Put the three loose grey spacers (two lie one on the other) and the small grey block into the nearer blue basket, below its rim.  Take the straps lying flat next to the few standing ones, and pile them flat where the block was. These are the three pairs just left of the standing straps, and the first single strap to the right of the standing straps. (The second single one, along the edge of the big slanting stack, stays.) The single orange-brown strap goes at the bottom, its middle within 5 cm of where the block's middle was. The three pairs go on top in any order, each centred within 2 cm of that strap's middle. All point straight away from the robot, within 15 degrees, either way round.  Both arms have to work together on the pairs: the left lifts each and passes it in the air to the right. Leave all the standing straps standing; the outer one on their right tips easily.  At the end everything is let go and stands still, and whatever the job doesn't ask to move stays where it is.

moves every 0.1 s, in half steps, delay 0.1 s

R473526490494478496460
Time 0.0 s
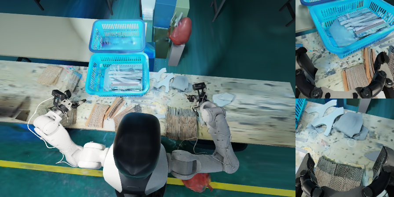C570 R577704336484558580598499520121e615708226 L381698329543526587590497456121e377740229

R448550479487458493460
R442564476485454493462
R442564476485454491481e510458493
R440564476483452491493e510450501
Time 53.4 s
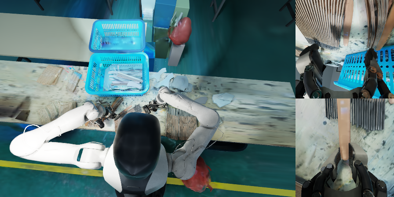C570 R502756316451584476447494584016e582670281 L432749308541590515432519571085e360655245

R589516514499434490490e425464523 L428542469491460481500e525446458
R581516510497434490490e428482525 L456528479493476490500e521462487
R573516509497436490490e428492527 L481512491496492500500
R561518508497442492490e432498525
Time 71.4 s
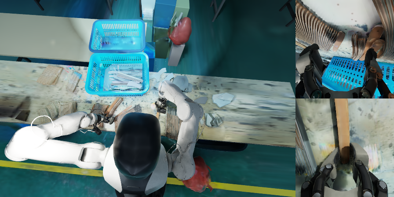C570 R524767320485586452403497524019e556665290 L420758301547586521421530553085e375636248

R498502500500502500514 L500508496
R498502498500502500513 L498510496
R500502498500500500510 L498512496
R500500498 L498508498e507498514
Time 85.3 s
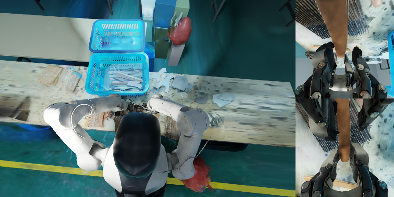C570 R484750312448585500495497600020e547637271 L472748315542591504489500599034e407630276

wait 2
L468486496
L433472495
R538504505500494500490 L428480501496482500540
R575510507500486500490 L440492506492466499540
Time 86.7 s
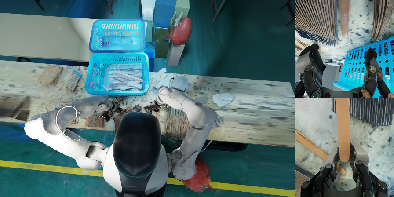C570 R506755315457586473444497583020e565650279 L443748321540590515435516574085e394629266

R529510514500462504490e487524521 L452548525489460481500
R531510514500462502490e469514518 L458552527489462481500
R539514515502460498490 L475534514493478490500
R537512513502460500490 L490514501498494498500
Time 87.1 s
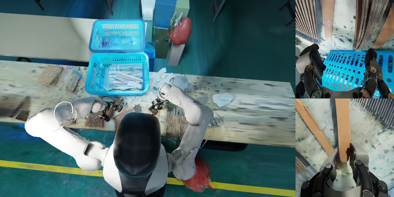C570 R513757317466586461421496562020e563656284 L434756326547586521421530554085e387636270

R535512512500460500490
R535512512500458498490e463516517
R535514514502460498490e465516514
R537514513502460498490
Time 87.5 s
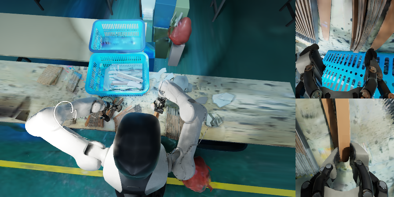C570 R520760319480586453406496534020e558660287 L434757326547586522421530553085e386637270

R523508508500478500490
R506502506
hold
hold
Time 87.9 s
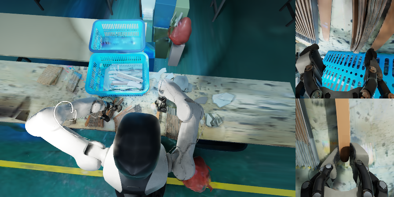C570 R524761320486586451402496521020e555662289 L433757326547586521421530553085e386637270

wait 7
R500504500 L502502502
R500510502500502500490 L502504504
R502512502500504500490 L502504506
R502512502 L500502506
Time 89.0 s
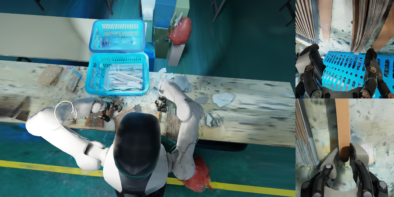C570 R524762320486586451402496521020e555662289 L434758326547586521421531553085e386638271

R502512502500504500490 L500502506
R500512502500506500490 L503504508
R502508502 L502502506
R502506500 L502504506
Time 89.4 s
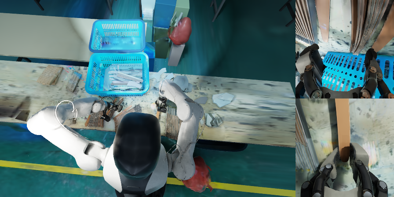C570 R524764321484586451403496524020e556664289 L434759327547586521421531553085e386638272

R500508500 L503506508
R500510500 L503508508
R500508500 L502506506
R500504502502500500514 L504506504
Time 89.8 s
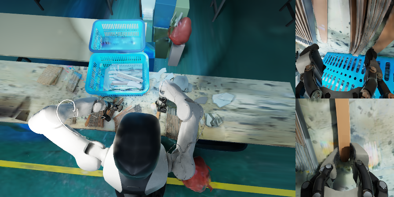C570 R524766321484586451403496525020e556665290 L434760327547586521421531553085e386639273

R500502500502500498513 L504508504
R500500498500500498510 L504510504
L504508504
L502506504
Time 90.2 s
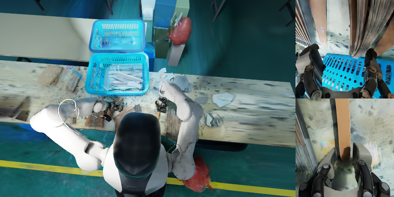C570 R524766321484586452403497525031e556665290 L435762328547586521421531553085e387641275

L502508504
L502508504
L502508504
L502510504
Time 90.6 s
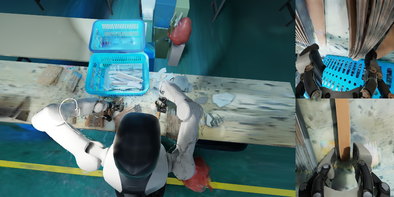C570 R524766321485586452403497525032e556665290 L435764328547586521421531553085e387642276

L502508502
hold
hold
hold
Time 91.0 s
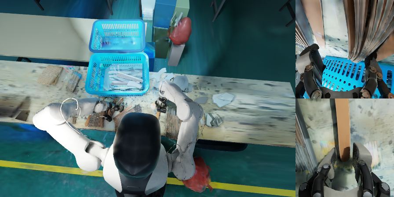C570 R524766321485586452403497525032e556664289 L436765328547586521421530553085e387643277

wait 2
R498478502 L492500501
R498456504 L486500499
R486458503500516502506 L482500497
R474470498500534502506 L482498497
R467478492500544502500 L482498497
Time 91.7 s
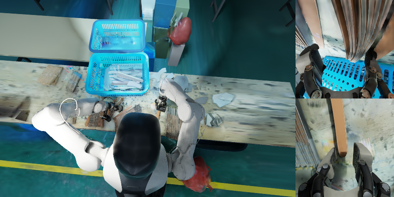C570 R522759321481586453406497533035e557660288 L433765328547586521421530553085e386643276

R463480490500548502500 L482500497
R461482489498548502500 L488498499
R461482489498548502500 L496498500
R461482489500548502500e498456472 L500488498
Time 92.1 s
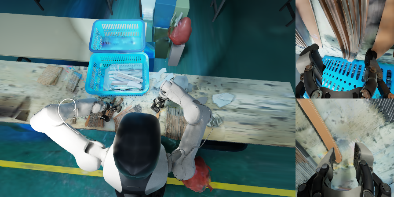C570 R515756320465586463424497565037e563655283 L431765327547586521421530553085e385642275

R461482487500548502500e480446469 L502478496
R469486490500548498500 L500466500
R469484488498548498500 L494460502
R467484488500548498500 L467476512507494516460
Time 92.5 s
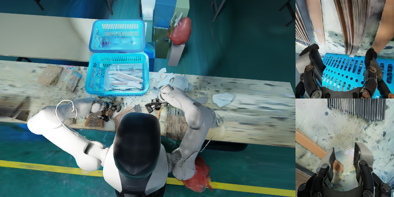C570 R506753318452585478453496588037e561646278 L431760327547586521421530553085e386639272

R467486488500548498500 L443496522516490529460
R469486486500546498500 L433506523518490533460
R467486488500546498500 L429510521516488535476
R481492491500526498500 L459508511509492521488
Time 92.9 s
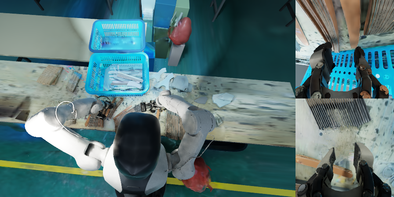C570 R498749316447585497488496599037e554637271 L419759332527590534414507550037e389635270

R497498492e506496494 L490504499
Re514502501 L500502496
hold
hold
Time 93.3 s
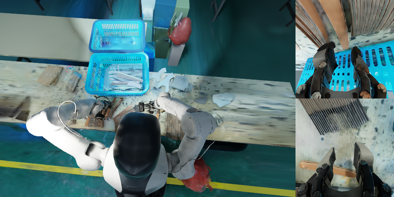C570 R497748315448586501495496600037e552635268 L416760333521591537412501548030e391634270

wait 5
L500502504500496500500
L502504506500490500500
L505506508500488500500
L506506506500492500500
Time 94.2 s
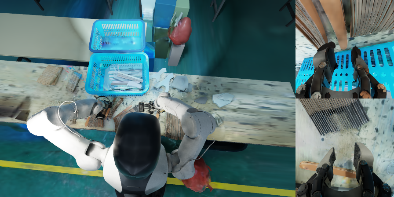C570 R496749315448585501495496600037e552635268 L415760334519591538410501543030e391634271

L506506506500494498500
L507506508500492498500
L505508510500492500500
L504506506
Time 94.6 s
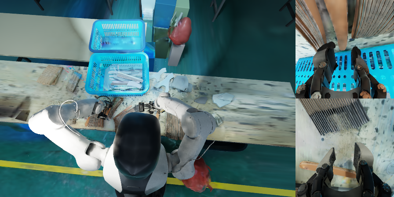C570 R496749315448586501495496600037e552635268 L416761335517591539407501537030e391635272

L504506504
L502508504
L502510504
L502508504
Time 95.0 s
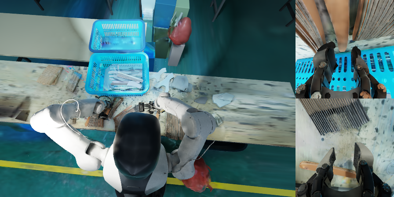C570 R496749315448586501495496600037e552635268 L416763335516591539407501536030e391636274

L504508504
L502510504
L502512504
L502508504
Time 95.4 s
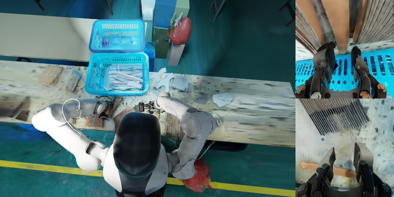C570 R496749315448586501495496600037e552635268 L417765336516591539407501536030e391638276

L502508502
L502510502
L502510502
L500504502500496500500
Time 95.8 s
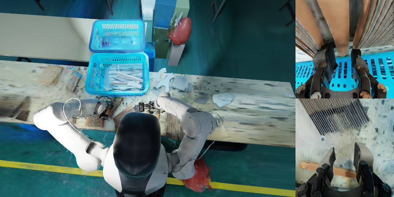C570 R496749315448586501495496600037e552635268 L417767336516591539407501536030e391639277

L500500502500492500500
L502500502500494498478
L504500500500498498478
L502500500500500500488
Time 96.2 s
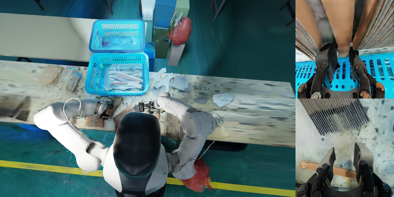C570 R496749315448586501495496600037e552635268 L416767336515591539405501533021e391639277

L502500500500500500488
L502500500500500500488
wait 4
L502478496
L503454490
L530440474502510500490
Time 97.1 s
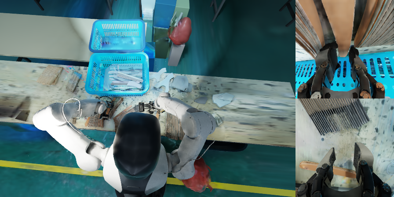C570 R496749315448586501495496600037e552635268 L417764335514591539405501532021e392637275

L557440458502518500490
L577450453500524500490
L583458458502526500490
L572472469502532500490
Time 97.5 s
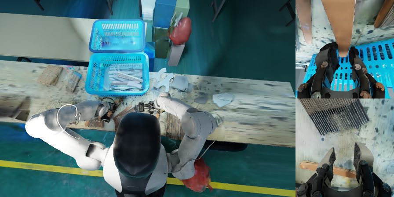C570 R496749315448586501495496600037e552635268 L429754327519591537410501544021e394630267

L559484478500538500490
L553490486500538500490
L553492490502538500490
L555494490502538500490
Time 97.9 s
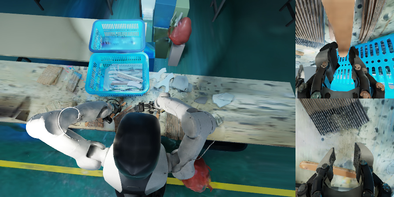C570 R496749315448586501495496600037e552635268 L442751322529591530425501566021e398627266

L557494490500536500490
L559494490500538500490
L559496490500538500490
L557496490500538500490
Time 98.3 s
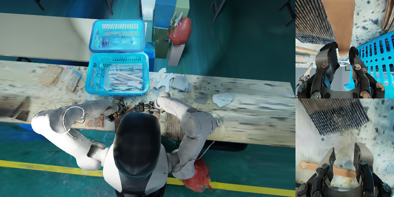C570 R496749315448586501495496600037e552635268 L454750320536591521446502584021e402627269

L557496488502538502490
L557496490502536502490
L559494488500538500490
L559494490500538500490
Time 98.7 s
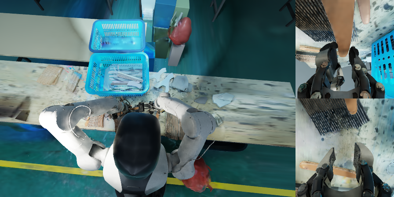C570 R496749315448586501495496600037e552635268 L466749317540591511472501596021e407628273

L560496492500538500490
L536498496500522500490
L512498501
hold
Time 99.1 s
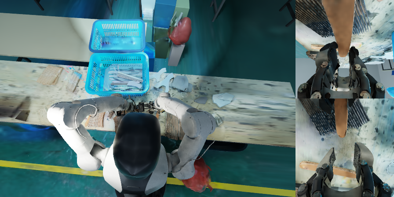C570 R496749315448586501495496600037e552635268 L475748315541591503491501600021e412630276

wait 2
R482504497
R466508494
R459508491
R463506492
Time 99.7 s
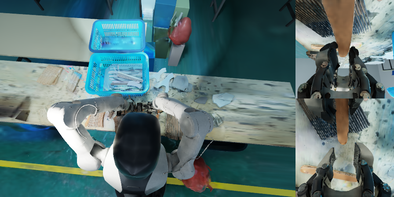C570 R492750314448585501496497600037e550635269 L475748315541591502491501600021e412630276

R470504498e493506509
R474502500e497508508
R482498501500500502469
R492498503500500502469
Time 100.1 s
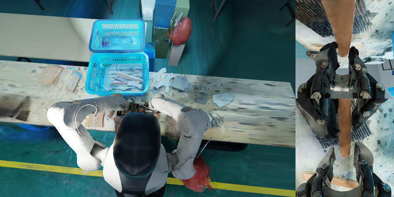C570 R487750313448586500495497600031e548636270 L475748315541591502491501600021e412630276

R498500502500500500481
R498500500500500500488
R500500500500500500488
R500500500500500500488
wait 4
L500500500502500498514
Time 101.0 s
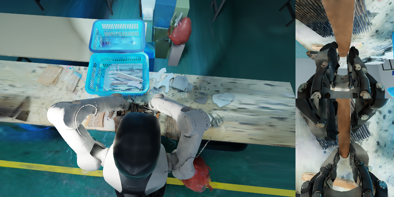C570 R486750313448585501495496600019e548636271 L475748315541591502491501600021e412630276

L500500500502500498514
L498500500500500500510
L498502498
hold
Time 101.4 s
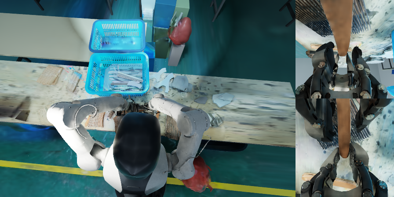C570 R486750313448585501495496600019e548636271 L475748316542591503491500600033e411629276

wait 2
L468486496
L437472494
R536504504500494500490 L426466499500488500500
R573510507500486500490 L426470501500478500500
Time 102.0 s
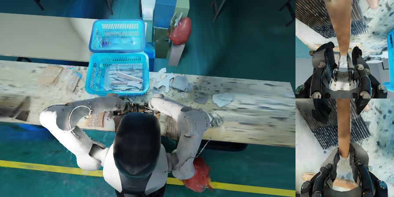C570 R487750313448585500494496600019e549637271 L467745315542591503490501600033e406628271

R575514513500478500490 L424474501500472500500
R555512516500470500490e562538526 L422476503500470500500e470482440
R539510517500464500490e556544530 L420476503502470498500e476484438
R531508518500462502490 L420476503502470498500
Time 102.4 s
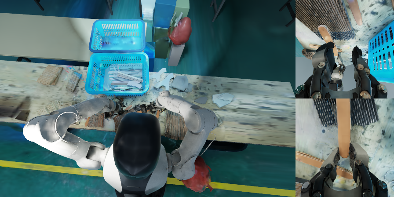C570 R501753314450586489473497596019e559642274 L451740315540591511471501596033e398624260

R529510518500460502490 L422476503500470500500
R531510520500460502490 L422476503500470500500
R529510520500460502490 L420476503500470500500
R529510520502460502490e494532524 L420478503500470500500
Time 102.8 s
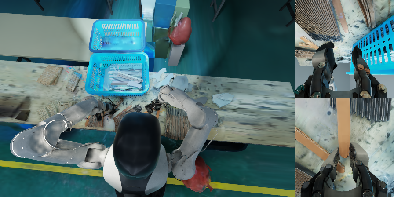C570 R508754317456586473444497583019e565651280 L434735315537591519452501587033e394622248

R529512518502462502490e476522524 L454486503502482500500
R535514518502460498490 L486494501
R535514518500458498490
R533514520500460498490
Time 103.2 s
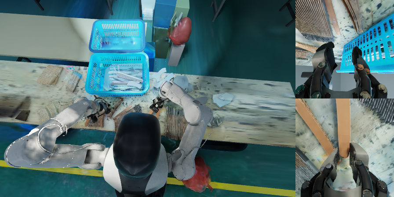C570 R514756320466586462421496562019e562656284 L426733316534591523443501582033e393622242

R535514520502460498490e457520519
R535514518502458500490e461520517
R537514517502458498490
R537514517500460498490
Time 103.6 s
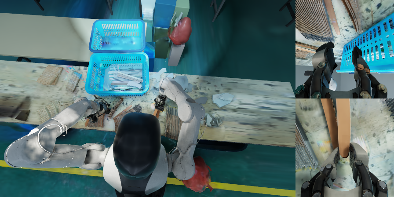C570 R521758323479586453406496534019e555661288 L426733316535591524443501582033e393622242

R521510511500478498490
R506506506
hold
hold
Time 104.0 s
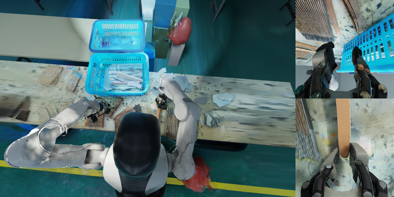C570 R525759325486586451402496521019e553664290 L426733316535591524443501582033e393622242

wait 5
R502514502500506500490
R504528504500512500490
R506526500500510500490
R504518500
R500508498498502500514
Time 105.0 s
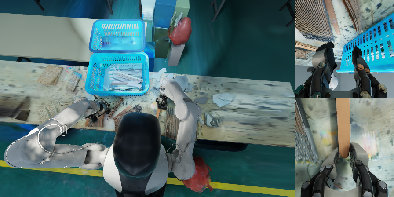C570 R526764326484587452403497526019e554666290 L426733316535591524443501582033e393622242

R500504498498502500513
R500500498500500500510
hold
hold
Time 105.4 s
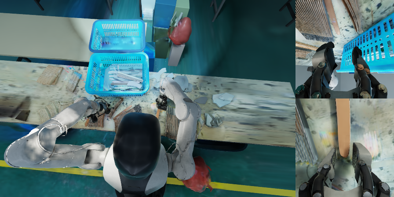C570 R526765326484586452403497526031e554667291 L426733316535591524443501582033e393622242

hold
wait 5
R500474504
R502448506
R522428506502518498500
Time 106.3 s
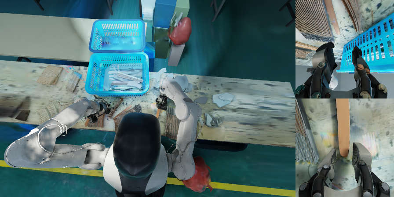C570 R525761325484586452403497526031e555664290 L426733316535591524443501582033e393622242

R540420503502536496500
R556414502502546496500
R560414502504550494500
R538448501504530496500
